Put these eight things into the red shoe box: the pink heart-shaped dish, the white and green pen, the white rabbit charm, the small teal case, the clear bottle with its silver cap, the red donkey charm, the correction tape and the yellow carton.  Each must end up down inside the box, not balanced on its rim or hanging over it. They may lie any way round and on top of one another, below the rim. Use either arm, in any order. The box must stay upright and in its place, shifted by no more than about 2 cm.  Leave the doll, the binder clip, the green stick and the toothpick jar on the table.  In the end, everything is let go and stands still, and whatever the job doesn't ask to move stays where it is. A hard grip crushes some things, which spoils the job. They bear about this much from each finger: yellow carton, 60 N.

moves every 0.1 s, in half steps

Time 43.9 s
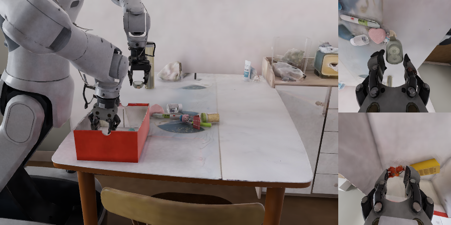C521 R441620500483598502598517490043e425519436 L465598586500600495400500493046e444507661

R496518500
R496518500498498502490
R496514500
R496514502
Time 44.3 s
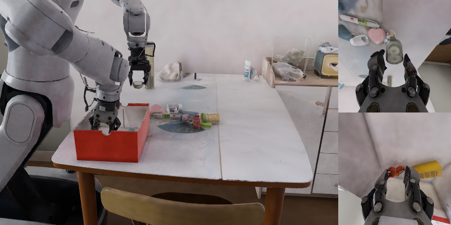C521 R441622500482598502598518490043e426520437 L464598586500600495400500493046e444507661

R496516500
R496516500 Le506488498
R496512500 Le506488498
R496506500500498500514
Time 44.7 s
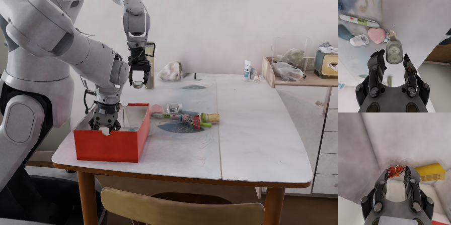C521 R441624500482598501598518490043e426521438 L464598587500600495400500493046e445506660

R498504500500498500512
R496502500500500500510
R496502502
R496502500
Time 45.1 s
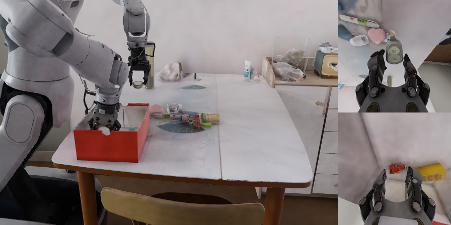C521 R441625500483598501598517490054e426521438 L464598587500600495400500493046e445506660

hold
hold
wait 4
R500470500
R500440500
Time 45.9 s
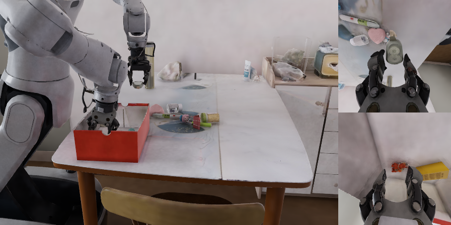C521 R439621500481598501598519491054e425520437 L464598587500600495400500493046e445506660

R510452500
R514452497504510494500 L495494486
R508438490504518494500 L491490472
R513424489504520492500 L490486463500504500490
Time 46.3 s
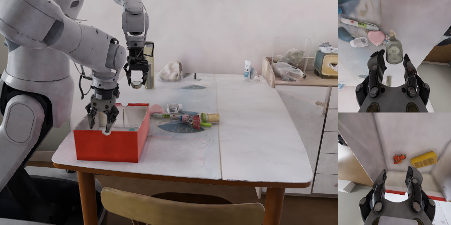C521 R440610500484599505597516484054e421515432 L463597583500600495400499493046e447507658

R512450493502512492500 L495490476
R519454481502512492500 L491488470
R521446469504518492500 L488482459
R526448467504520492500 L488482457500504498490e528490467
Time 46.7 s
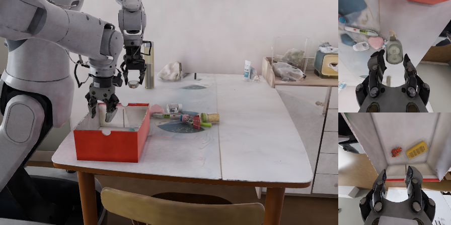C521 R443600496489599509596513474054e414509426 L461595576500600496400499494046e451507653

R526456461502520492500 L486482451e534488460
R530458455502520492500 L483480445502506500490
R534458448504522490500 L479478437500508500490
R537462444504522490500 L483478433
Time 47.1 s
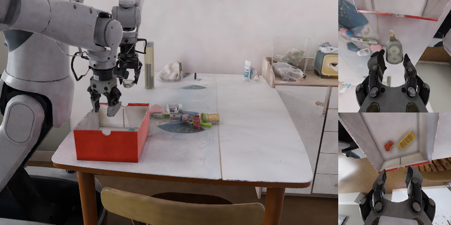C521 R448592487496599513592509461054e404505422 L456591565500600496400500497046e458506643

R537466442504522492500 L481480433500504500490
R539468442502522492500 L481482433502506500490e536480424
R539470440502522490516 L481488433e534474419
R539472440504522490516 L485492435502506496490
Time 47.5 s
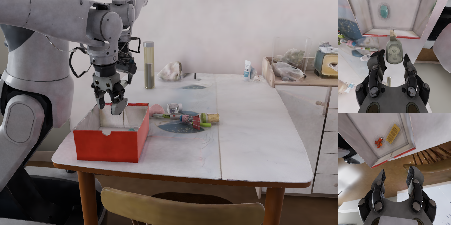C521 R455586476503599516586505449064e395502419 L452588551500600497400500500046e464504628

R539474438504522490522 L481504437
R539476438504522490514 L479512435502504500490
R539478438504522492519 L481532443e510498424
R539478438504522492513 L484546451502504500490e505498430
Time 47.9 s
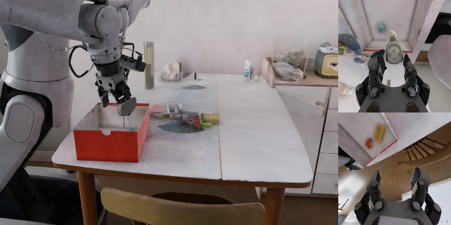C521 R462582464511598518578503437089e388501418 L448592538500600498400500502046e466506614

R535482446502520492515 L493560474504506498490
R528486455502516494509 L495566480
R522490465502512496510 L494572492502504502490
R519492471500508496506 L494572496
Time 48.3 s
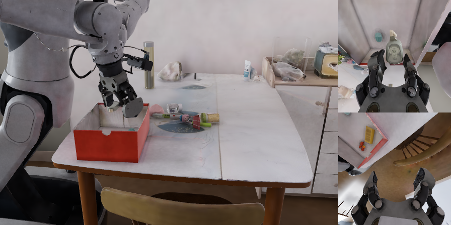C521 R466580456516597518571501430104e385500418 L447605534500600499400500506046e465511606

R517494473500506496508 L496564500502502500490
R517494473502506498505 L496556500504504500490
R517496471500504498508 L498544500
R519498473500502498505 L498536500
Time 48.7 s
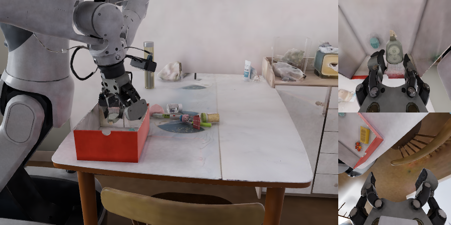C521 R469580451518597518569501428114e385500418 L446615534500600500400500508046e463516603

R517504479500502498508 L500532500
R515510483500502498505 L500530502
R506510490 L500530502
R502504496 L498530502
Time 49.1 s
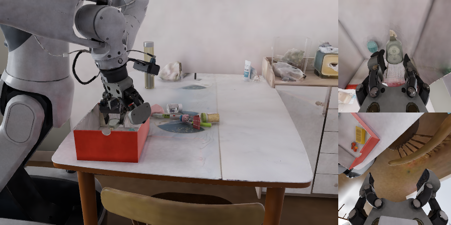C521 R471581448519597518569500427119e386500418 L447621534500600500400500508046e462519602

L498520502
L498516502
L500516500
L498516500
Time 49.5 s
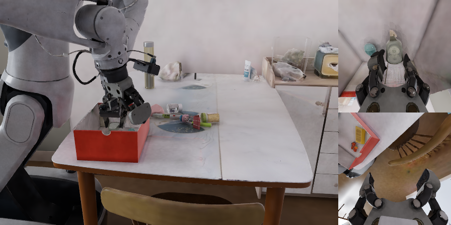C521 R471581448519597518569500427119e386500418 L446624534500600500400500508046e461521601

L500512500
L500514500
L500516502
L498516502
